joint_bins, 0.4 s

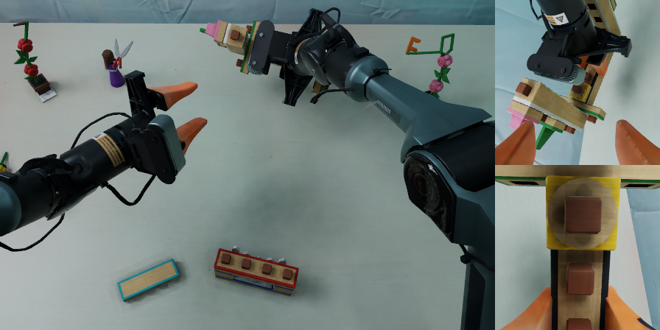R joints 21 125 -95 -19 27 -39, 543 -113 106, 65 9 -76, 75 -28 61, 31. L joints -22 92 -37 38 -45 39, 362 60 203, 68 -71 -20, -43 -17 -89, 55. Camera -11 -3 706, 48 -3 -88, -2 -100 2

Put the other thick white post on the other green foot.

135 131 119 160 167 119 0 129 129 127 130 128 127 137
